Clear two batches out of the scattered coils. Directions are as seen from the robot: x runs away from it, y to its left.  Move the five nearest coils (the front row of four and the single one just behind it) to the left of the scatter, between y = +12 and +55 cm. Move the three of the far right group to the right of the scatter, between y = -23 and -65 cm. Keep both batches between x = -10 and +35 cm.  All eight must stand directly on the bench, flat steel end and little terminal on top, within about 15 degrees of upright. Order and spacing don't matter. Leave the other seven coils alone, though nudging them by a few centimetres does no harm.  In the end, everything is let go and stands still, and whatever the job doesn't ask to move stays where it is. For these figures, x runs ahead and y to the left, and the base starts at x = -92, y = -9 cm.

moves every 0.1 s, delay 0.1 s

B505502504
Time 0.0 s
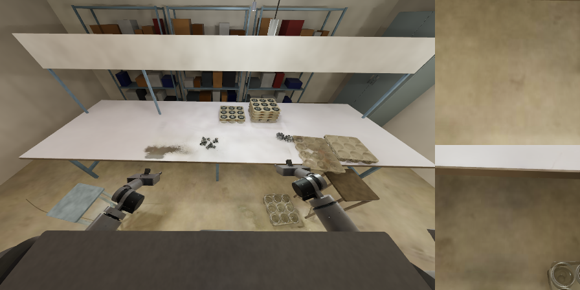C546 R608669365501568573600498500078e615635249 L395685361501566576600500498078e389637240 E500547

L503501498 B509505508
L503501498 B513507511
L502501499 B517509513
L502501499 B518509514
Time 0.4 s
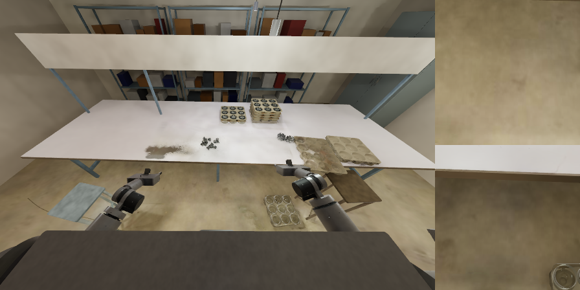C547 R607669362501568573600498501078e615635246 L395686356501566576600500499078e389637236 E500547

L502500499 B518509515
B518509515
B518510515
B518510515
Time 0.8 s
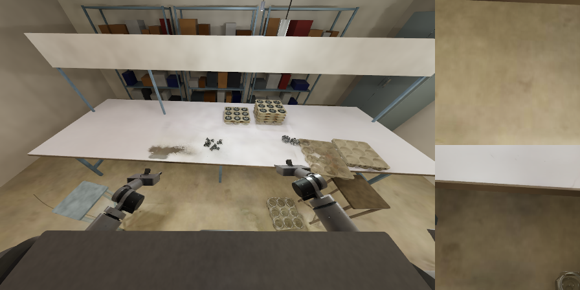C546 R609666364501568573600498500078e615631248 L396682360501566576600500499078e390633239 E500547

B518510515
B518510515
B518510514
B518509514
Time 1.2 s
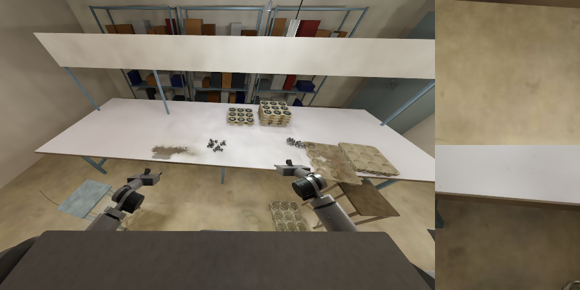C547 R604669365501568573600498500078e611634249 L392685360501566576600500499078e386637240 E500547

B519509514
B519509515
B519510515
B518510515
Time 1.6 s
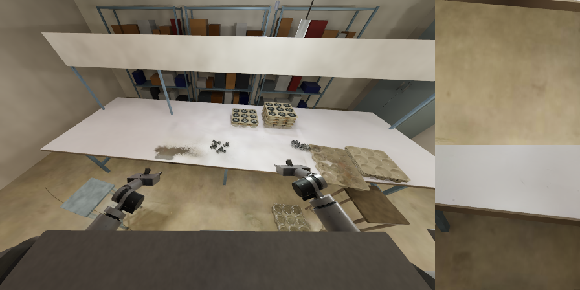C546 R606668368501568573600498501078e613634252 L394685363501566576600500499078e387636242 E500547

B518510515
B518510515
B518509515
B519509514
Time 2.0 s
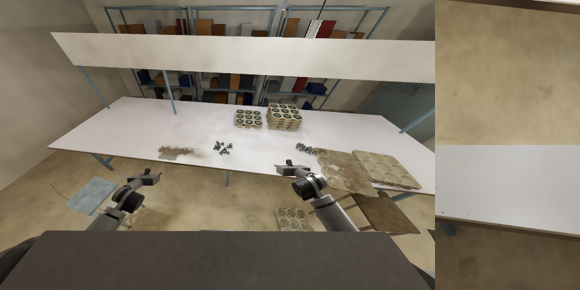C547 R605670364501568573600498501078e613635248 L393686358501566576600500499078e387637238 E500547

B519509514
B519509515
B518510515
B518510515
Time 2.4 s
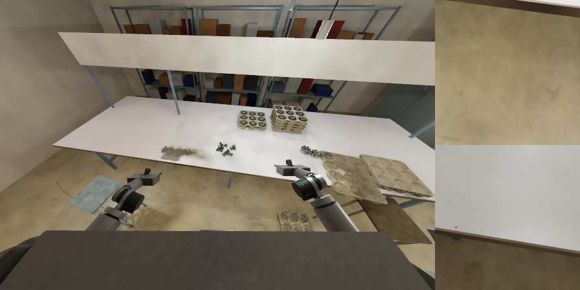C546 R604668362501568573600498501078e612633246 L392684356501566576600500499078e386635236 E500547

B518510515
B518510515
B519509515
B519509515
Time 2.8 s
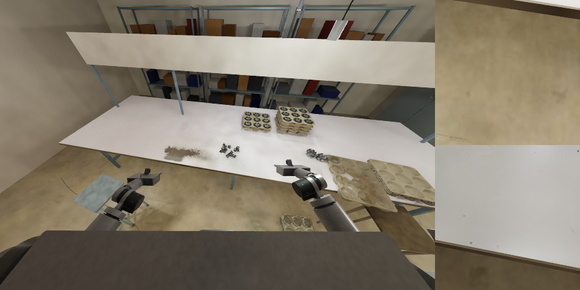C547 R604669364502568573600498499078e610634248 L391685361502566576600500498078e384636241 E500547

B519509514
B518509514
B518510515
B518510515
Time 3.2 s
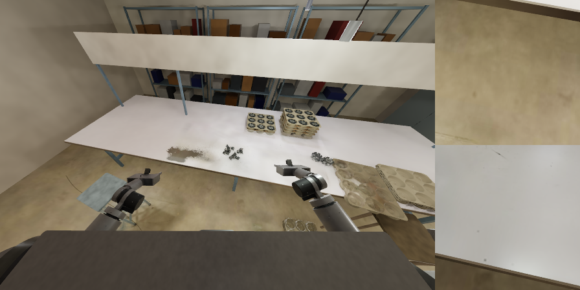C547 R606669368500568573600498501078e614634252 L394685361500566576600500500078e388637240 E500547

B518510515
B519509515
B519509515
B519509514
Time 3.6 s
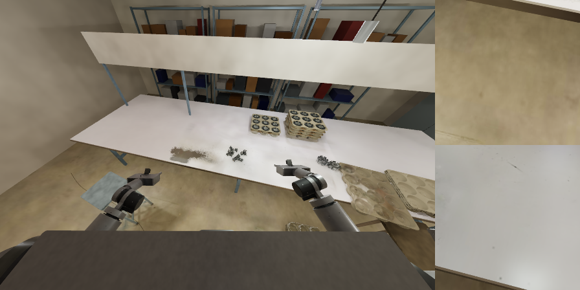C547 R606670364501568573600498500078e613635247 L394686359501566576600500498078e387638239 E500547

B519509515
B518509515
B518509515
B518510515
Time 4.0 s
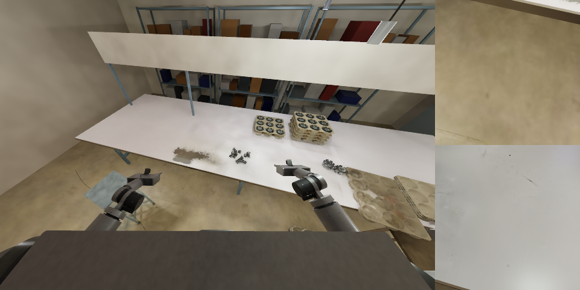C546 R605673367501568573600498501078e613638250 L393689361501566576600500499078e387640241 E500547

B518510515
B519510514
B519509514
B519509515
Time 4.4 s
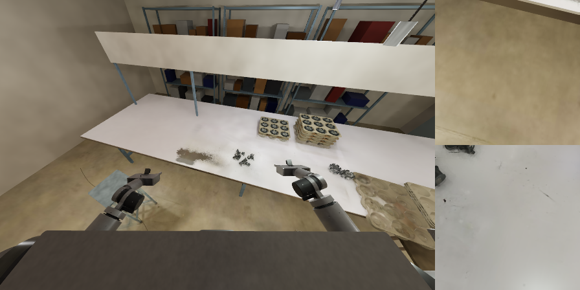C547 R605673361501568573600498500078e612638245 L392689357501566576600500498078e386641236 E500547

B519509515
B518509515
B518509515
B518509515
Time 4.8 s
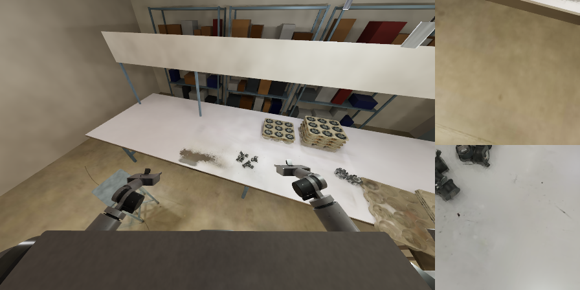C547 R605667361501568573600498501078e612632245 L392683355501566576600500499078e386634234 E500547

B518509515
B519509514
B519509514
B519509514
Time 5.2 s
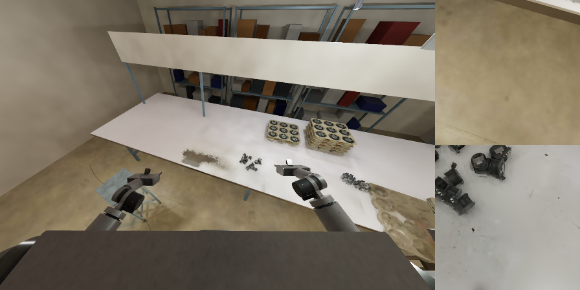C547 R603670365501568573600498501078e611635249 L391686358501566576600500499078e386637238 E500547

B519510515
B519510515
B519510515
B518509515
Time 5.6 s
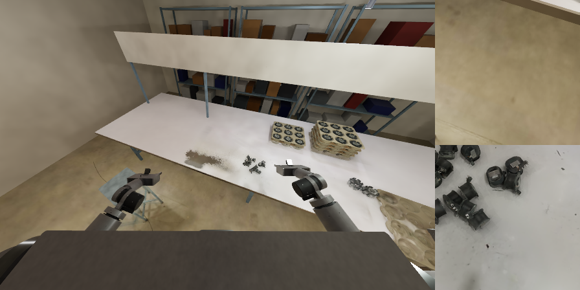C547 R605671363502568573600498499078e611636246 L393687360502566576600500497078e385638240 E500547

B518509515
B518509515
B518509515
B519509515
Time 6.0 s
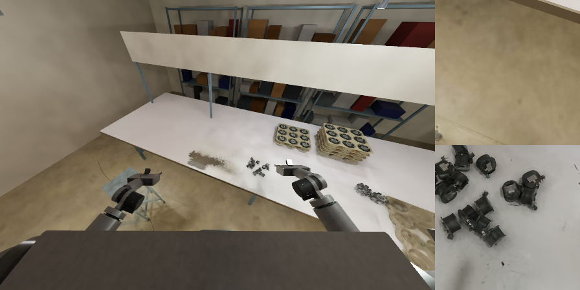C546 R602669368500568573600498502078e611634252 L390685359500566576600500500078e385636238 E500547

B519509515
B519509515
B519509514
B514507510
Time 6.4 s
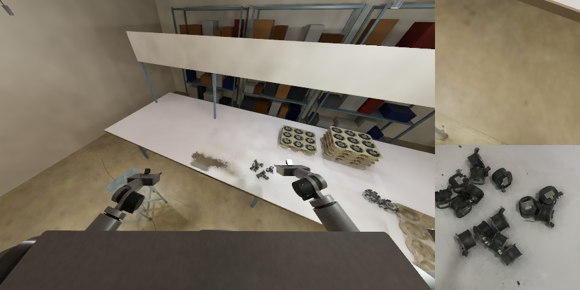C546 R607669362502568573600498499078e613634245 L395685360502566576600500497078e387637239 E500547

B510505506
B506502504
hold
hold
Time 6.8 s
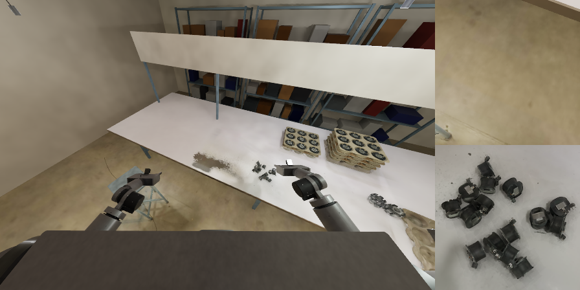C547 R607669364501568573600498501078e615634248 L395685358501566576600500499078e389636238 E500547

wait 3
B506501502
B511501504
B516500505
B519500506
B521500507
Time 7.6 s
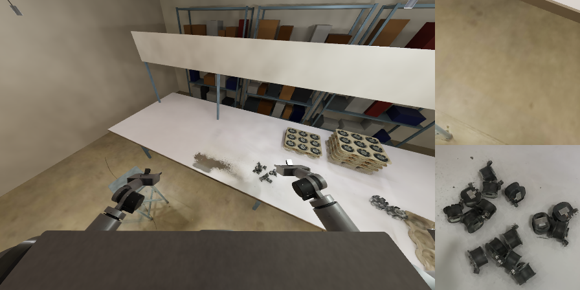C547 R607669365501568573600498501078e615634249 L395685359501566576600500499078e389636238 E500547

B521500507
B521500507
B521500507
B521500507
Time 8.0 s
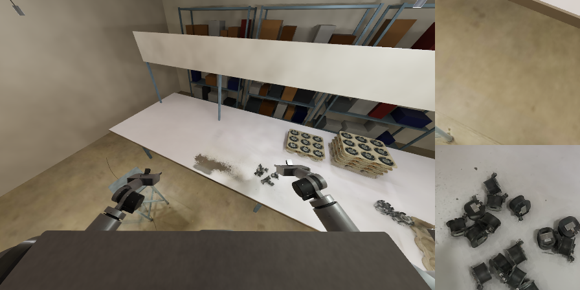C546 R604668364502568573600498500078e610634248 L392684361502566576600500498078e384636240 E500547

B521500507
B521500507
B521500507
B521500507
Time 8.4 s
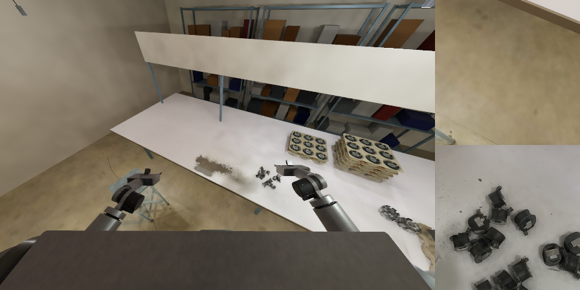C546 R605665364502568573600498499078e611630248 L392681362502566576600500498078e385632241 E500547

B521500507
B521500507
B521500507
B521500507
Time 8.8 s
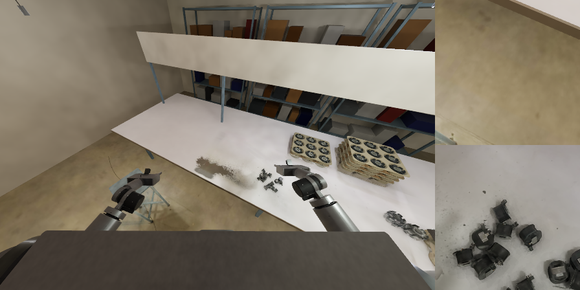C546 R606670366501568573600498500078e613635249 L394686361501566576600500498078e387637241 E500547

B521500507
B521500507
B521500507
B520500507
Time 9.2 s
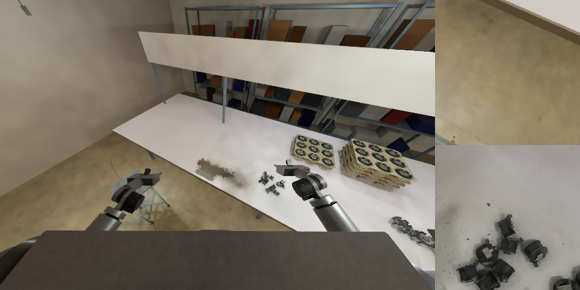C546 R603669364501568573600498500078e610634248 L391685359501566576600500499078e384637239 E500547

B520500507
B520500507
B521500507
B521499507
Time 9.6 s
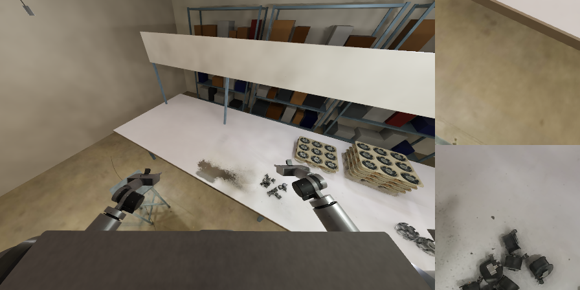C546 R607670367501568573600498501078e614635251 L394686362501566576600500499078e388637241 E500547

B521499507
B521499507
B521500507
B521500507
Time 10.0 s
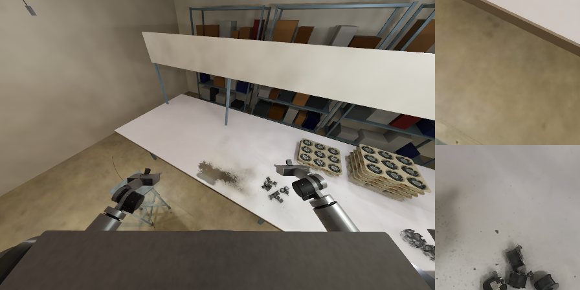C546 R609669365501568573600498500078e616634249 L397685360501566576600500499078e390637240 E500547

B521500507
B521500507
B521500507
B521500507
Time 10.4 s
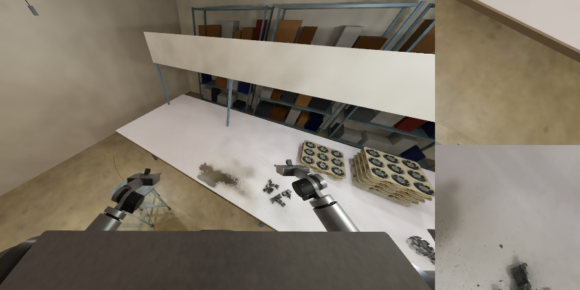C546 R605669366500568573600498501078e613634250 L393685359500566576600500500078e387637238 E500547

B521500507
B521500507
B521500507
B521500507
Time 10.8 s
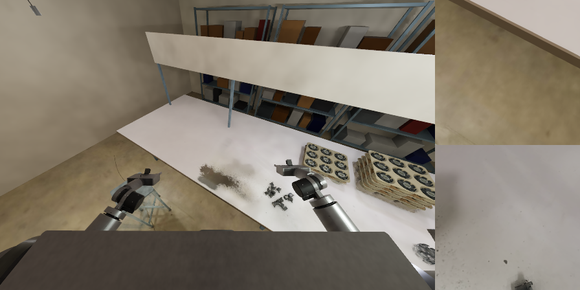C546 R607666361501568573600498501078e614632245 L394682355501566576600500499078e389634235 E500547

B521500507
B521500507
B521499507
B521499507
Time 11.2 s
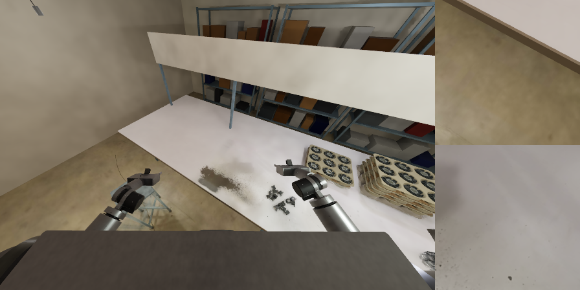C547 R602672364501568573600498500078e609637248 L390688359501566576600500499078e384639238 E500547

B521499507
B521500507
B521500507
B521500507
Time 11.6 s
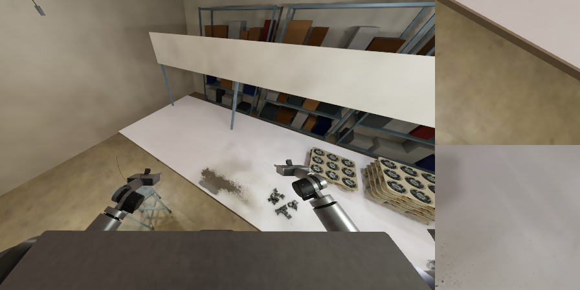C546 R606666365501568573600498501078e613631249 L393682359501566576600500499078e388633239 E500547

B521500507
B521500507
B521500507
B521500507
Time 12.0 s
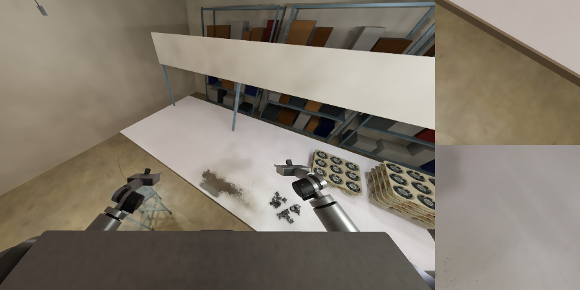C547 R605670363502568573600498499078e611635246 L393686360502566576600500497078e385637240 E500547

B521500507
B521499507
B521499507
B521499507
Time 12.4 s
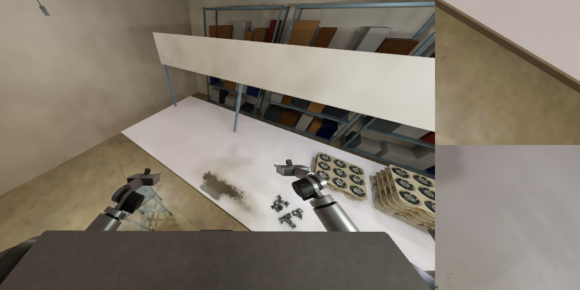C546 R609671364501568573600498501078e617637248 L397688358501566576600500499078e391639237 E500547

B516500505
B511500503
B506500502
hold
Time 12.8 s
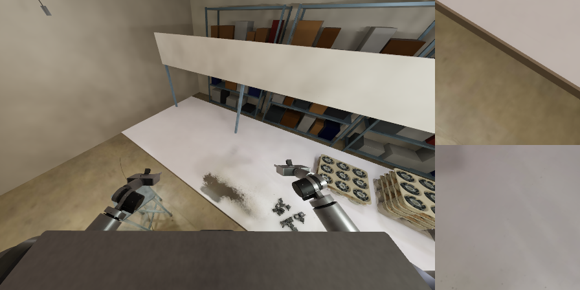C547 R607670362500568573600498502078e615635246 L394686354500566576600500500078e390638233 E500547

hold
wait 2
R505507498498502501500e501500501
R517524491492507504500e504499503
R532546481485513508500e508498506
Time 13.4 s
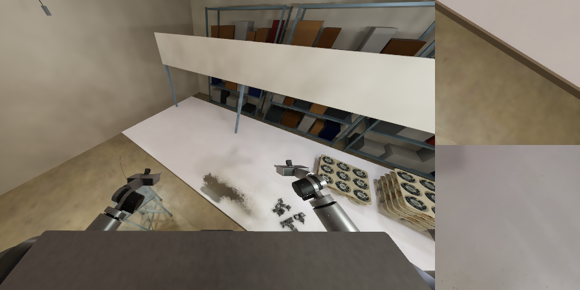C546 R606672363502570571600500498078e612634248 L393685360502566576600500498078e386637239 E500547

R545562468479519511500e512497508
R551569454474525514500e515496510
R549569442472530517500e516495512
R541563433471533518500e517494512
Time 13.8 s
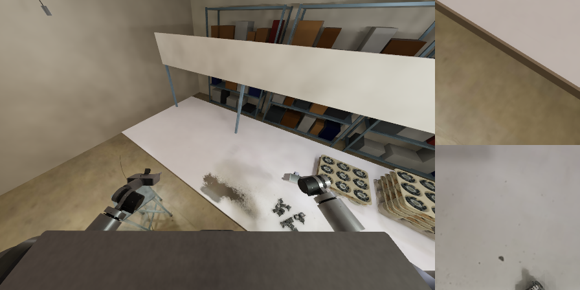C546 R625698347505590542593512464078e617633251 L393685360502566576600500498078e386637239 E500547

R528552428471535519500e517493511
R515539430473534519500e516493510
R503527437476531518500e514494508
R495516449481526516500e512495507
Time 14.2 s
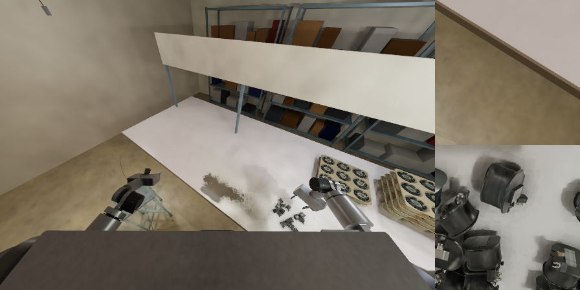C546 R635718320492599506564510424078e623630255 L393685360502566576600500498078e386637239 E500547

R491508464486519513500e509496505
R493503480491511508500e506497504
R497500494497504503500e502499502
hold
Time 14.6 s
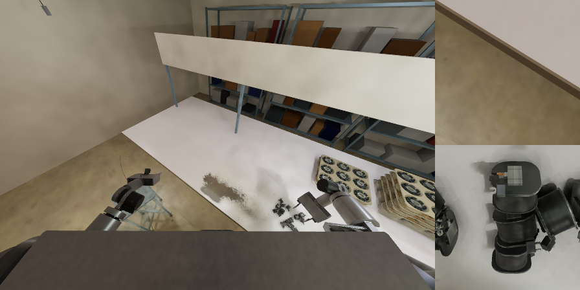C546 R633723303472596489537500407078e627629257 L393685360502566576600500498078e386637239 E500547

hold
hold
hold
R499505499499500501468
R498510498499499502468
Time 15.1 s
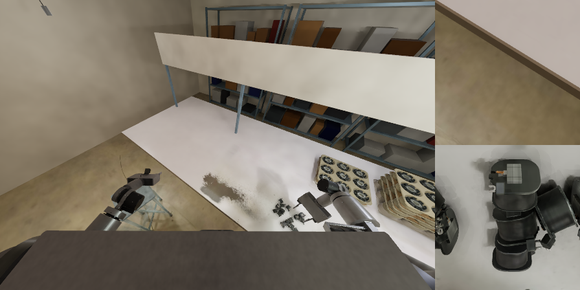C546 R633723303472595489537500407078e627629257 L393685360502566576600500498078e386637239 E500547

R497511499499498502487
R497512498499498503500
R497512499499498503500
R497511499499499502500
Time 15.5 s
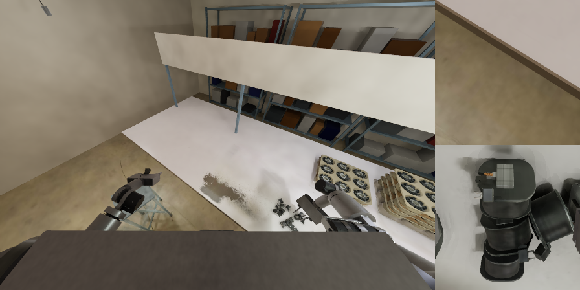C546 R631728301469594486540499408047e628626264 L393685360502566576600500498078e386637239 E500547

R497511500499499502500
R497511499499498503500
R497510501500498503500
R497510502500499503500
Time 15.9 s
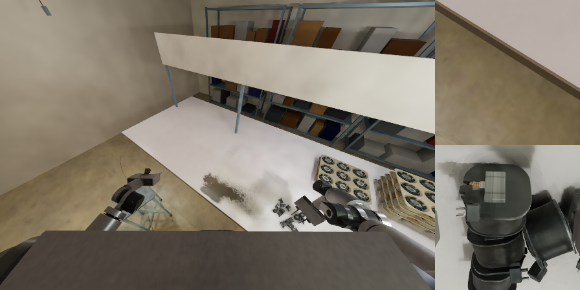C546 R630733301465592484542500409047e629621274 L393685360502565576600500498078e386638239 E500547

R497514499499498503500 L500502500
R497514498499498502500
R496513499
R496512498499500501500 L500496500
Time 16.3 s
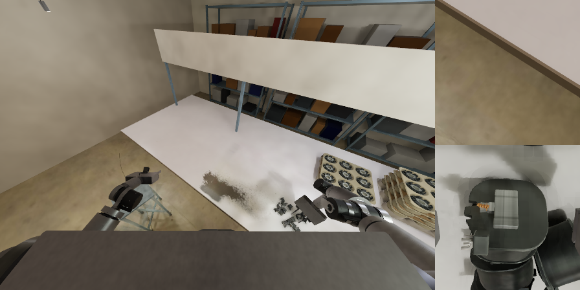C546 R630726304463591482545500411047e632613280 L394675361501566575600499499078e387632241 E500547

R497509499 L500494500
R498508499 L500496499
R498505499 L500495499
R499504500 L500496500
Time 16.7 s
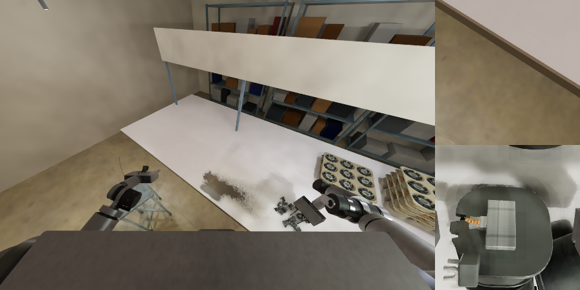C547 R630729305462591481545500411047e632614283 L395674363501566576600499499078e387634243 E500547

R499503500 L501496500
R499502500 L500498500
R500501501500500500460
R500501501500500500460
